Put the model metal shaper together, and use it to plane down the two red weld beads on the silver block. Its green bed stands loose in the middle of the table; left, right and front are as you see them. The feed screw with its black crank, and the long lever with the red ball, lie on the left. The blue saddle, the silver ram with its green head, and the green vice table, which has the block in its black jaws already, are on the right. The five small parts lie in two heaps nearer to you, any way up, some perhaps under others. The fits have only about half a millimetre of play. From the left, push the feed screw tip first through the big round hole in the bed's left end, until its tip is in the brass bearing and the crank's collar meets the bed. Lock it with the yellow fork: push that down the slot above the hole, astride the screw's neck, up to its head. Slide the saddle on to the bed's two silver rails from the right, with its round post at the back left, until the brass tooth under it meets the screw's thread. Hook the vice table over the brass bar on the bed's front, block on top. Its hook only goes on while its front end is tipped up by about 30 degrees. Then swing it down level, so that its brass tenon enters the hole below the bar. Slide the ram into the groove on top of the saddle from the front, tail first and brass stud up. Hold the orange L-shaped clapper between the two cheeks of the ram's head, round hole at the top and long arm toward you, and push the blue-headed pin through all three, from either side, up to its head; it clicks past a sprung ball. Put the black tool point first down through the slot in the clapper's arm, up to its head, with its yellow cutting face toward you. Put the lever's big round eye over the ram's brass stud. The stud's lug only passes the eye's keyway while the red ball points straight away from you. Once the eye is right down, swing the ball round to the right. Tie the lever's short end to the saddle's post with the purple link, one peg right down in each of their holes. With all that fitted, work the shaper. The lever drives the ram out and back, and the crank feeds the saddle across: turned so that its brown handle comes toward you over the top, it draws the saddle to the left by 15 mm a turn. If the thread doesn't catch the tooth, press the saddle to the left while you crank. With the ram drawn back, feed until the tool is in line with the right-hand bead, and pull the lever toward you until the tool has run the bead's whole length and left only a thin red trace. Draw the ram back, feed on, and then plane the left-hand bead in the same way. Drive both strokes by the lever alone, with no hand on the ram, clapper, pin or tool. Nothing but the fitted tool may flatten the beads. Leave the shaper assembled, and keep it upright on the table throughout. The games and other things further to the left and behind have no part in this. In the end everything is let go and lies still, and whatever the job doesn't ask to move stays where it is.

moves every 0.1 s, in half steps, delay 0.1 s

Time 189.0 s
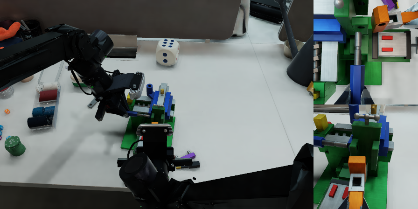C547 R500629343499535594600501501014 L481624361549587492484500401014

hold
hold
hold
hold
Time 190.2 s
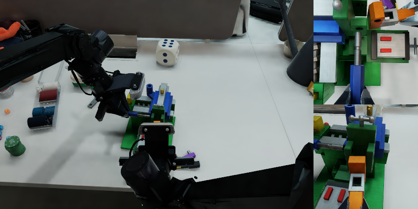C547 R502629344500535594600500500014 L482624361549587491484500401014

R498498504
R500498502
R502500502
R502502500
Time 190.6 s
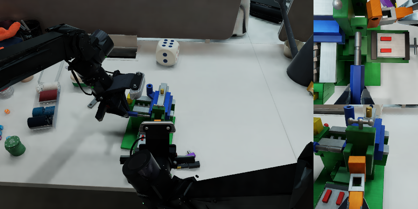C547 R502628344500534594600500500014 L482624361549587491484500401014

R504502502
hold
R502502504
R500500504
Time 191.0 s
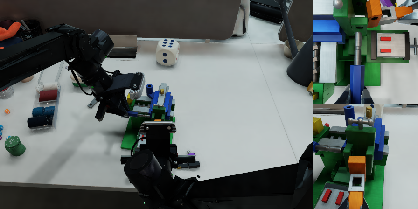C547 R502628345499535594600501501014 L482624361549587491484500401014

R500500506
R500500506
hold
hold
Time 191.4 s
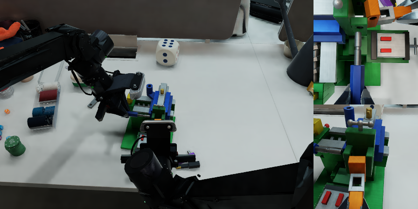C547 R502628345499534594600501501014 L482624361549587491484500401014

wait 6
R500500504500504500490
R498500508500508500490
R498500508500512500490
R498500506500512502490
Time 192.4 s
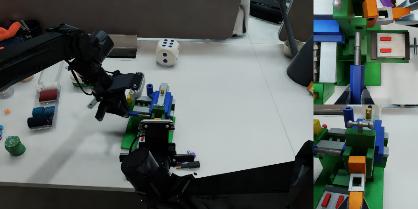C547 R502628346502534594600500497014 L482624361549587491484500401014

R498498506500512502490
R498498506500512502490
R496498506500512502490
R496498504500512502490
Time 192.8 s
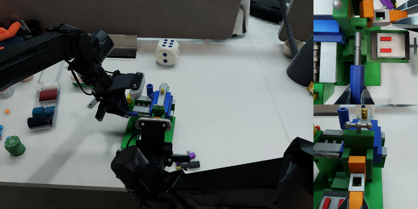C547 R501628347509535593600500490014 L482624361549587491484500401014

R498498502500508502490
R500498502
R500498502
R500498506
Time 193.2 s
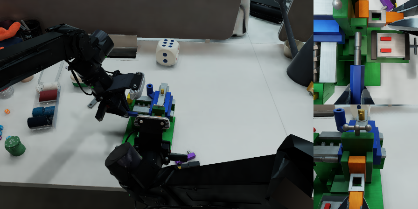C547 R501628348513535593599500486014 L482624361549587491484500401014

hold
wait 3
R498500500 L502500498
R498502500 L504500496
L506500496
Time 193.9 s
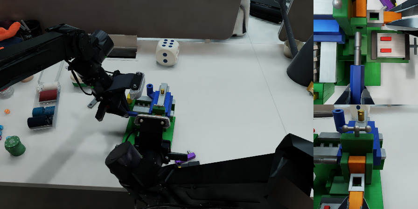C547 R501628348514535593599501485014 L482624361549587491484499401014

L508500496
L508500498
L508500498
L508500498
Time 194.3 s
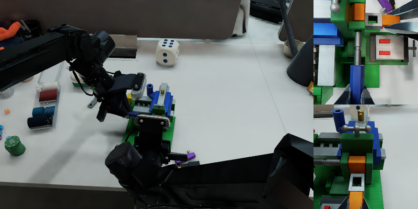C547 R501628348514534593599501485014 L483624360549586491484499401014

L508500500
L510500499
L512500499
L512500499
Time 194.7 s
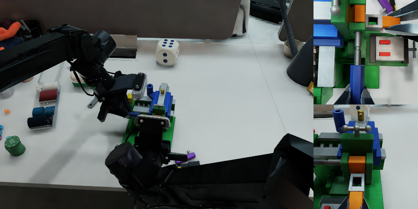C547 R501628348514534593599501485014 L483624360549587491484499401014

L510500499
L506498498
L506498498
L504498500
hold
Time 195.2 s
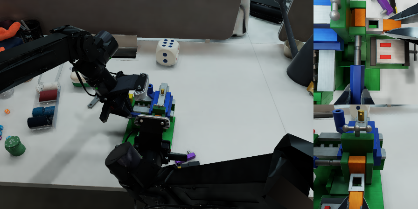C547 R501628348514534593599501485014 L484625360549587491484499401014

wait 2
R498500500 L504502498500500494490
R494502500 L508506498497500488490
R494502500 L508502496498498492490
R496500500 L506498494500494502490
